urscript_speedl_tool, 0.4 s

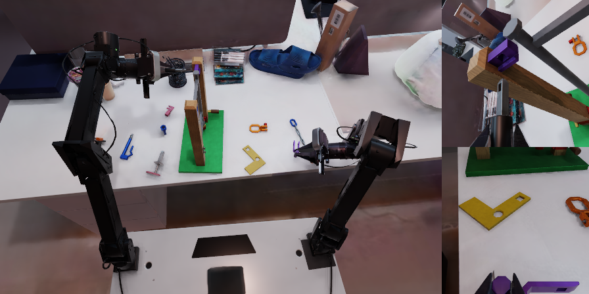R 261 800 465, -92 34 17, 18 -1 98, 12. L -169 558 623, 87 37 33, -1 68 -73, 15. Camera 863, -2 85 52, 100 2 0

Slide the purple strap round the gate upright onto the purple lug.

speedl(in_tool([0.163, 0.094, 0.119, 0.23, -0.31, -0.05]), a=5) # right
rq_move(255) # right
speedl(in_tool([0.009, 0.000, 0.016, 0.00, 0.00, 0.01]), a=5) # left
rq_move(255) # left
